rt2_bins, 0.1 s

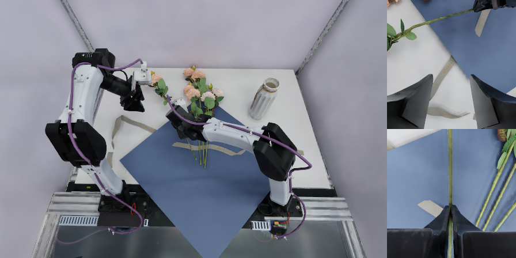R 301 77 83, 59 27 -76, 43 -91 1, 4. L 340 232 228, 10 -70 -70, -99 -17 2, 51. Camera -114 15 842, 49 2 -87, 3 -100 -1

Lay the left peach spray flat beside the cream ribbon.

0 130 127 130 128 128 142 255 128 126 128 126 128 127 117
